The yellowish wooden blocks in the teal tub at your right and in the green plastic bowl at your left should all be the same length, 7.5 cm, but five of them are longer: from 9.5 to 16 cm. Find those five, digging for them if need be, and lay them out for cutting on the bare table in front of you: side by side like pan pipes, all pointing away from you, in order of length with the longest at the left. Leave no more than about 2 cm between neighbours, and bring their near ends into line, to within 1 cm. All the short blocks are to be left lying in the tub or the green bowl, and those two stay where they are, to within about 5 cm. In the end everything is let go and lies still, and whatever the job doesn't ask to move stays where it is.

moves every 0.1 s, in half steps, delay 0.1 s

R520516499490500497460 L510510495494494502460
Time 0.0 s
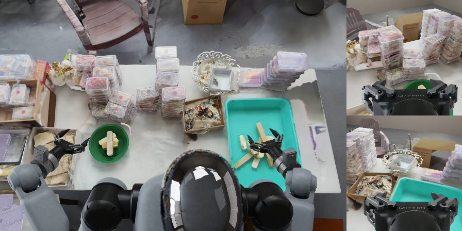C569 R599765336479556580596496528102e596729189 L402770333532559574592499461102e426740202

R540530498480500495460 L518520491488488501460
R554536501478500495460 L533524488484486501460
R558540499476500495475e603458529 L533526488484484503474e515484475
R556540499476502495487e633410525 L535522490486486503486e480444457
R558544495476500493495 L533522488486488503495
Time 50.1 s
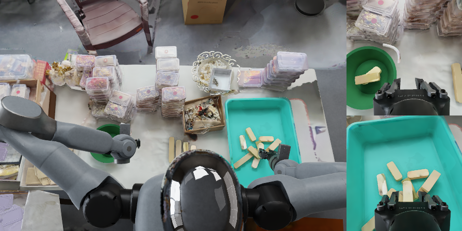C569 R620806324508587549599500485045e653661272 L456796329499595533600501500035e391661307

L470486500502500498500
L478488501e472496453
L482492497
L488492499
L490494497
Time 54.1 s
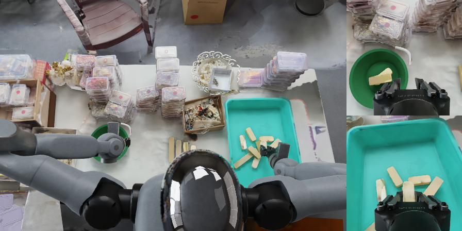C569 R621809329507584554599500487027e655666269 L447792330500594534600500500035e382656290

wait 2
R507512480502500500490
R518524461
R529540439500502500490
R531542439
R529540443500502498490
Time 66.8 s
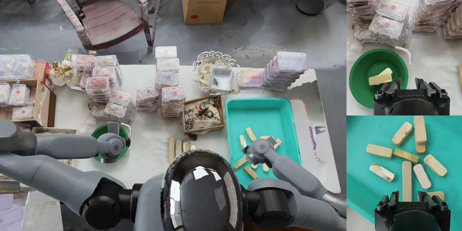C569 R601815315513599510559501419045e649714242 L447792330500594534600500500035e382656290

R500498504
R500498504
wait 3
R500518502
R500534502
R500546498498498500500
R502546500
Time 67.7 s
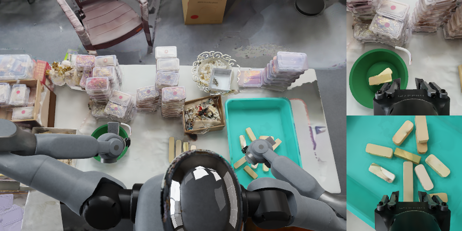C569 R601818316513599511558501419045e648716242 L447792330500594534600500500035e382656290

R504544502
R504540502
R502528500e498508508
R500518500e501502510
R502508500500500500460
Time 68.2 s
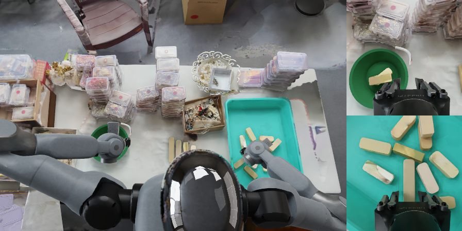C569 R602829317513599510559501419045e645721242 L447792330500594534600500500035e382656290

R504502500500500500460
R502500498498500500467
R502500498498500500475
R502500498500500498475
R502500498500500500475
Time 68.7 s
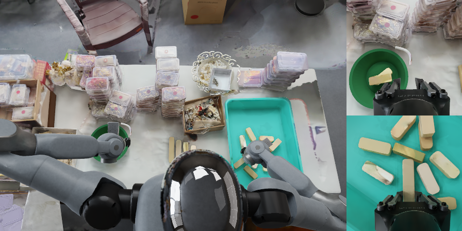C569 R602829317513599510559500419026e646721243 L447792330500594534600500500035e382656290

R500490498
R500476498
R502458500
R504446502
R514432505
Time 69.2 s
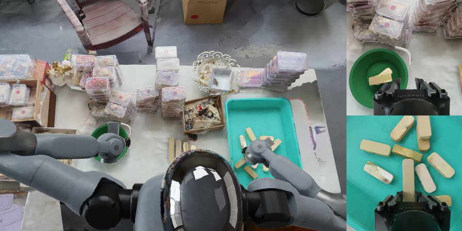C569 R602825316512599509559500419026e647718243 L447792330500594534600500500035e382656290

R522424503
R518452505
R506484504
hold
hold
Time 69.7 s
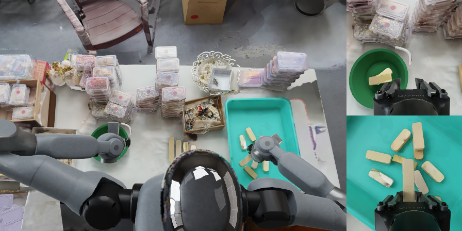C569 R605813317513599509559500419026e652708245 L447792330500594534600500500035e382656290

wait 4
R487476513504496496490
R475454527506492492490
R452430544510490491490
R441416553513488489490
R429410556510484495490e503502594
R427410558506482498490e527426648
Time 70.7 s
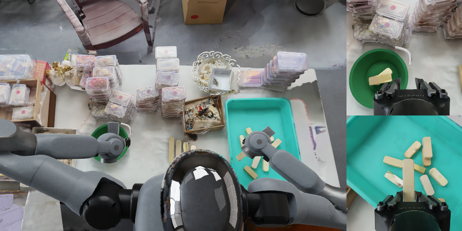C569 R599800323521596516564498423026e649716249 L447792330500594534600500500035e382656290

R447426549504482494490e521406647
R444440541502482494490e503416636
R440446537502480496490e491424630
R459462528502484496490e489446590
R455478524502484498490
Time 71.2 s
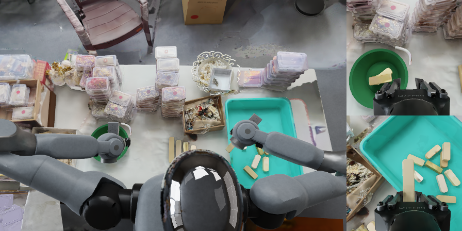C569 R582785333518596520574500433026e650700282 L447792330500594534600500500035e382656290

R437492513500482500490
R427492514500480500490e461480592
R453494510500488498490e473474567
R455500512502488498490
R440508507500484500490
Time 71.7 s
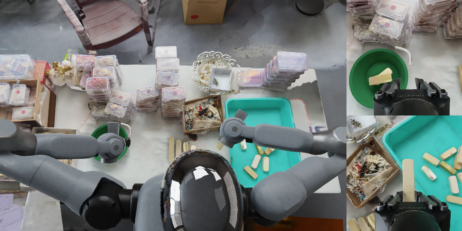C569 R568783335516596523583500444026e644695300 L447792330500594534600500500035e382656290

R428510506500480500490
R452506506500488500490e461484558
R454510504500488500490e461480554
R444516505500484500490
R430520500498482502490
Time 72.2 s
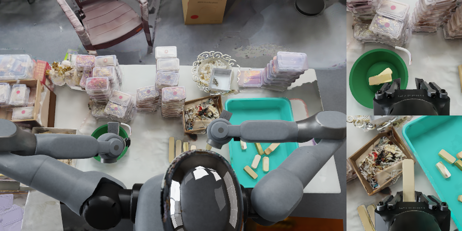C569 R553785336512596525590500456026e633695314 L447792330500594534600500500035e382656290

R454514500498490500490e458488544
R456520496498490500490e454484546
R446524499500488500490
R436530495498486502490
R456522496498490502490
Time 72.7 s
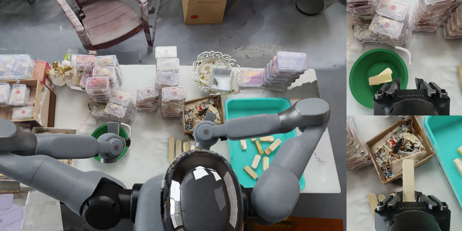C569 R540790335508597524594501465026e622696324 L447792330500594534600500500035e382656290

R458526496498492500490e454494532
R446532493500488502490e440496537
R440534495500486502490
R462524496500492500490
R458528494500492500490
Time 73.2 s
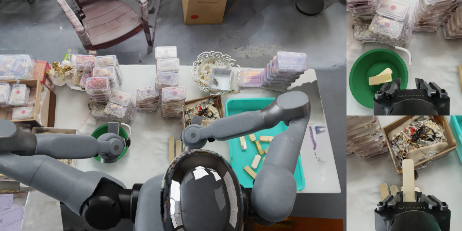C569 R525797333503597523597503475026e609699332 L447792330500594534600500500035e382656290

R446534493498490500490
R438540491498488502490
R458526496500492502490
R462530494498490500490e459512510
R448538497498488500490e449520509
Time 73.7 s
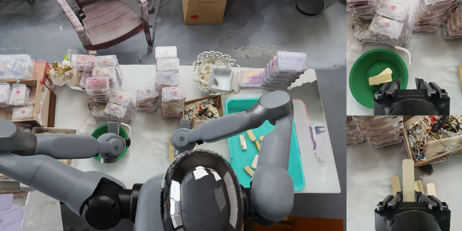C569 R513805331500597522598504483026e598705335 L447792330500594534600500500035e382656290

R444542497500488500490
R460530498500492502490
R470526498498494500490
R470524500500494500490
R470522498500494502490
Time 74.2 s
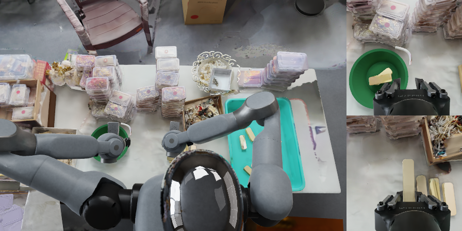C569 R502813330497598521599505491026e588710336 L447792330500594534600500500035e382656290

R478520499500494500490
R482516501
R484512499500496500490e490520494
R488510501e496518494
R490510501
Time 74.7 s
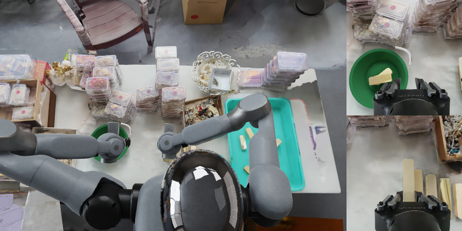C569 R497817329495598521600506496026e584713336 L447792330500594534600500500035e382656290

R490508503500498500490
R486506501
R488506501
R492504502
R496502502
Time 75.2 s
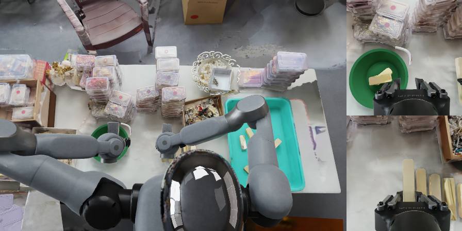C569 R495819329495598521600506496026e582715335 L447792330500594534600500500035e382656290

hold
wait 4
R500514500494496498490
R500528498488496497490
R500542502492500498490
R500550504e503544476
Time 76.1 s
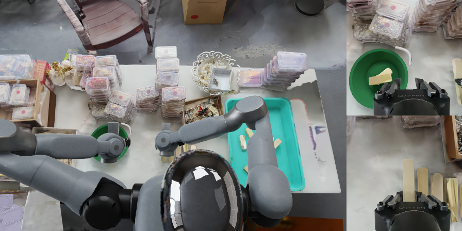C569 R494822329496599516600505499026e581716335 L447792330500594534600500500035e382656290

R502542500500500500505e505544476
R506530496
R504512502500502500514
R504504502500502498508
R504502500
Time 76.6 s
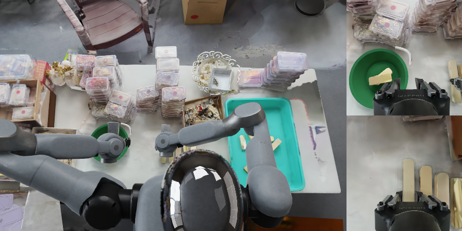C569 R494830329496599516600505498032e581723332 L447792330500594534600500500035e382656290

hold
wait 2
R502480498
R502460496
R504436498e526484503
R512424499e532478506
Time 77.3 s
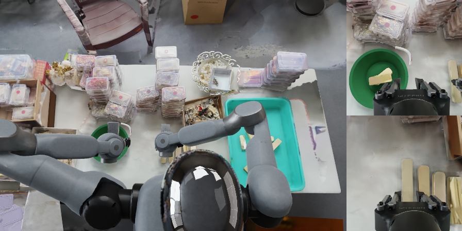C569 R495825328497599516600503498034e583721332 L447792330500594534600500500035e382656290

R534440500502498502500
R556462501504498502500
R572476502506500498500
R572482500
R570484500504498500500
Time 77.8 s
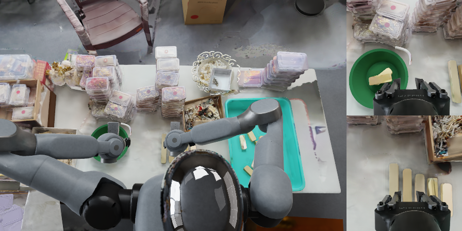C569 R506814328497598518600504498034e595715332 L447792330500594534600500500035e382656290

R574486502506500500500e563458491
R574486498506500498500e559456491
R574484500506498498500
R572484500
R574484500504500498500
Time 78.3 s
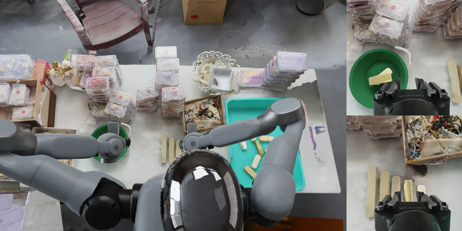C569 R525811329497597523600503499034e611706328 L447792330500594534600500500035e382656290

R574484502506500498500
R572486498504498500500
R574482500504500498500
R574480500506500498500
R570478500
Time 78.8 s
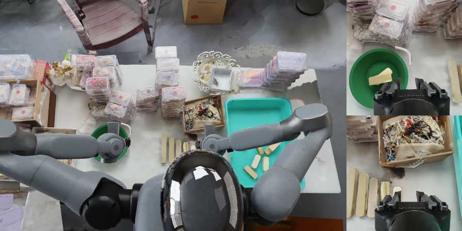C569 R543807330498596528600502500034e628698319 L447792330500594534600500500035e382656290

R572478496504500498500
R570474502506500498500
R568474497504500500500e564474413
R568470499e563474403
R566468499
